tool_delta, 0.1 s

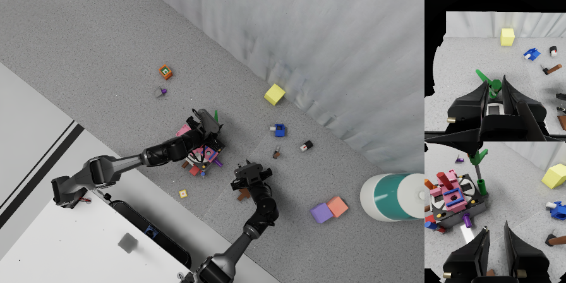R 126 1416 149, -28 65 71, 93 -1 37, 23. L 22 1354 276, 53 69 50, 69 -1 -72, 23. Camera 1503, 1 99 16, 100 -1 0

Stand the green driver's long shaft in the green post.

R500500500500500500501 L497500504500500500477
